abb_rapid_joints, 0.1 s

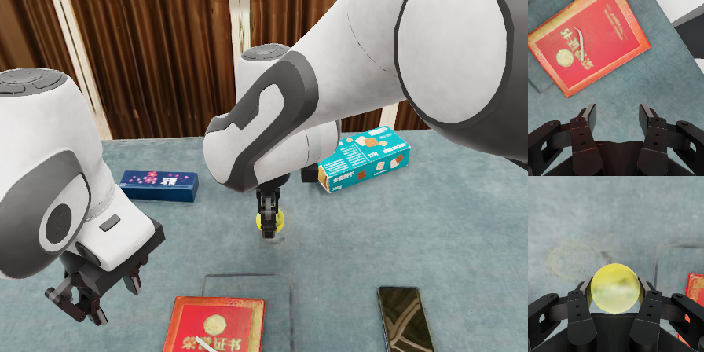R joints 11 27 10 -118 -7 143 74, 549 -37 76, -1 0 -100, -100 5 1, 47. L joints -12 -24 0 -165 0 140 72, 334 177 172, 0 0 -100, -78 63 0, 47. Camera -17 -11 702, 74 -2 -68, -5 -100 -1
T_ROB_R: MoveAbsJ [11.4,26.5,9.9,-118.0,-7.1,143.2,73.9], vmax, fine, tool0;
T_ROB_R: g_MoveTo 47.3;
T_ROB_L: MoveAbsJ [-12.0,-24.0,-0.5,-164.5,-0.5,140.3,71.7], vmax, fine, tool0;
T_ROB_L: g_MoveTo 47.4;

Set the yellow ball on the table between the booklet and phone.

T_ROB_R: MoveAbsJ [10.0,19.5,10.3,-128.9,-6.3,147.9,73.0], vmax, fine, tool0;
T_ROB_R: g_MoveTo 7.2;
T_ROB_L: g_MoveTo 47.2;
